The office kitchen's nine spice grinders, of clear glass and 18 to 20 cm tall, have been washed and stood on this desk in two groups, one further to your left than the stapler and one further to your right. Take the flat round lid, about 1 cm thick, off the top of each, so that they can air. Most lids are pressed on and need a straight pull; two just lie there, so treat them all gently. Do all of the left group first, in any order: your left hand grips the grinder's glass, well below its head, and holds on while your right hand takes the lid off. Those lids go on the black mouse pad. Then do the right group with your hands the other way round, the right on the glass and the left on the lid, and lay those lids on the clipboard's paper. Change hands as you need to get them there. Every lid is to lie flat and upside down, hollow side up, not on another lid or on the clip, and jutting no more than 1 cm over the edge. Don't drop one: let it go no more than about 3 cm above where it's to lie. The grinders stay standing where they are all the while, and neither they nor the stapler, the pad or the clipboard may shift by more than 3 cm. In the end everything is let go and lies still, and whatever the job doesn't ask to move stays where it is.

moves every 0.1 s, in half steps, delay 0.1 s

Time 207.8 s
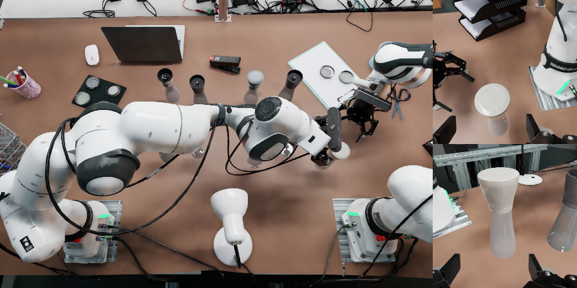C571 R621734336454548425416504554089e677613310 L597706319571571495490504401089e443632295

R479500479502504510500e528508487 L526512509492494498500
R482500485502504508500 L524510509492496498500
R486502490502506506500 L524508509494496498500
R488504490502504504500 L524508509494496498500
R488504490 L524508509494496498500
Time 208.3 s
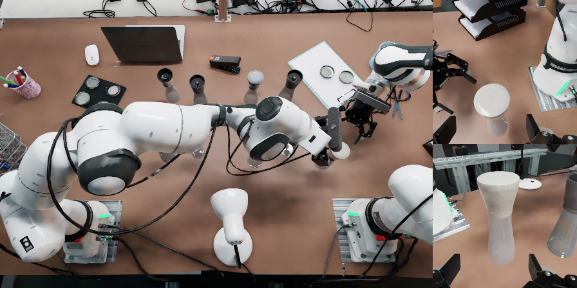C571 R619734335452545425416502554089e680614310 L598707319570571495490502401089e443633296

R490504492 L524504511494496496500
R494502494 L522496511496496496500
R496502496 L518488509
L510484506
L504484500
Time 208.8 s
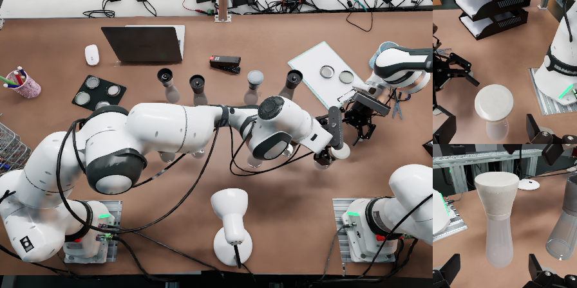C571 R618734333451546426417500556089e681614309 L600709320571570494492499400089e445637297

L500490498
L496496496
L494500498
L492502500
L492502502
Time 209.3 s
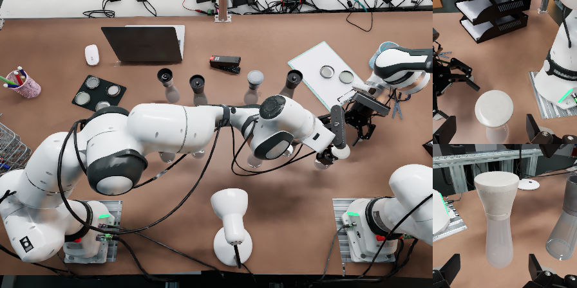C571 R618734333451546426417500556089e681614309 L602707320572569494492499400089e445637296

L492502502
L492502502
L492502502
L492502502
L492502502
L494500500
L496496500
L496496500
L498496500
